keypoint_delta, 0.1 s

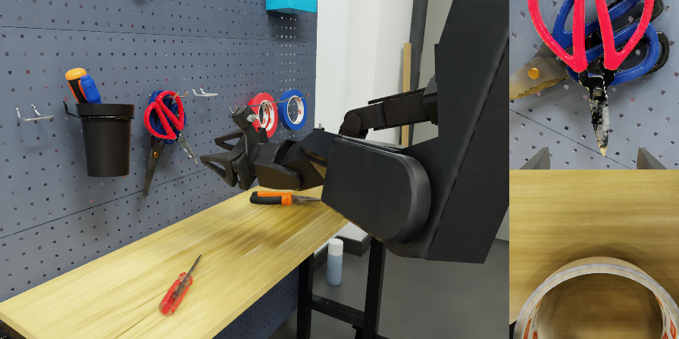R 227 327 1094, -27 94 19, 58 0 82, 79. L -75 173 728, -87 -3 49, 44 -48 76, 49. Camera 348, 0 28 96, 100 0 0

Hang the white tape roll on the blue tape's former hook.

R526478473500488548453488482 L500500500502498503498502497
